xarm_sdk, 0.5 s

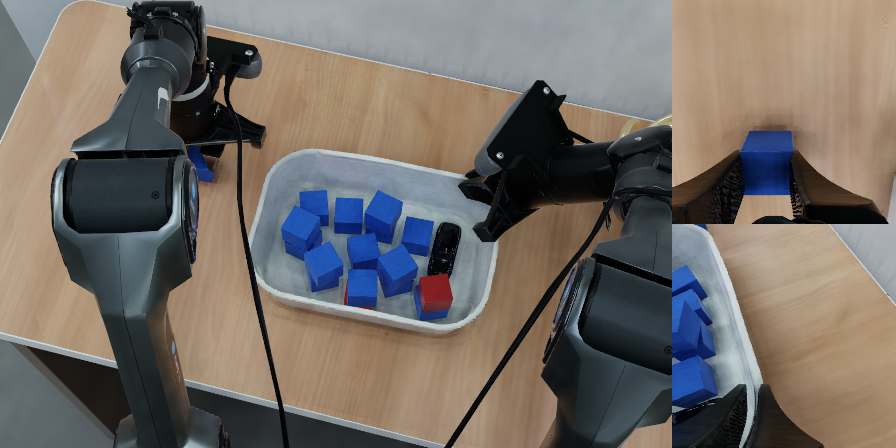R 379 -51 68, 15 66 -73, 94 -33 -11, 10. L 351 261 37, -3 0 -100, 2 -100 0, 30. Camera -115 -28 959, 41 11 -90, 26 -97 0
right.set_servo_cartesian([379.3, -50.5, 68.2, -171.8, -42.3, 64.9])
right.set_gripper_position(83)
left.set_servo_cartesian([350.9, 260.8, 37.3, 179.8, 1.9, 1.1])
left.set_gripper_position(253)

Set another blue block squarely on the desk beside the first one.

right.set_servo_cartesian([379.3, -50.6, 68.3, -171.8, -42.3, 64.9])
right.set_gripper_position(45)
left.set_servo_cartesian([349.2, 260.1, 30.2, 179.8, 1.9, 1.2])
left.set_gripper_position(381)
